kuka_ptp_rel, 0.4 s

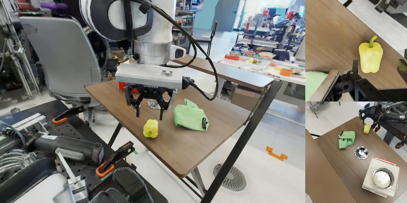R joints 0 19 -9 -142 9 161 -55, 463 -87 74, 1 1 -100, -61 79 0, 66. Camera 184 -369 355, 62 60 -51, 72 -70 4

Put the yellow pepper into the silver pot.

PTP_REL {A1 -1.40, A2 3.76, A3 1.59, A4 1.07, A5 0.94, A6 2.75, A7 -0.68}
GRIP(65.6)
